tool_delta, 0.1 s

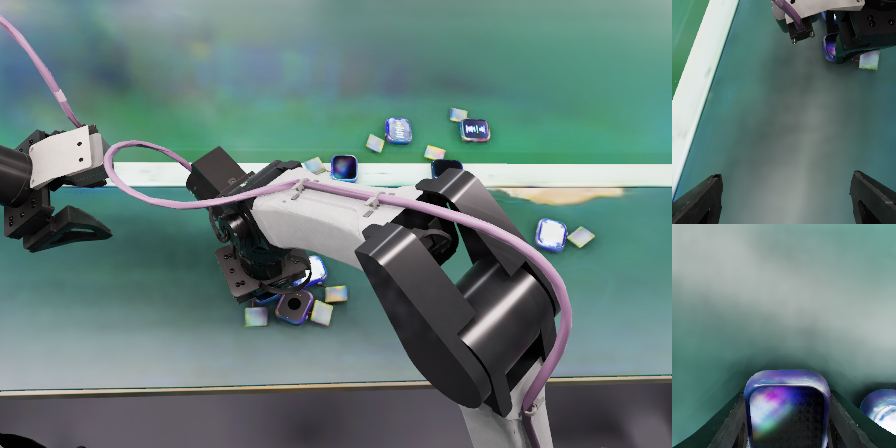R -56 701 312, -7 99 11, 90 1 44, 39. L -242 565 340, 59 79 18, 28 1 -96, 67. Camera 715, 5 86 50, 100 -6 0

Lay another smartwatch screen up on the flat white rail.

R500499495500500500493 L500500500500500500501
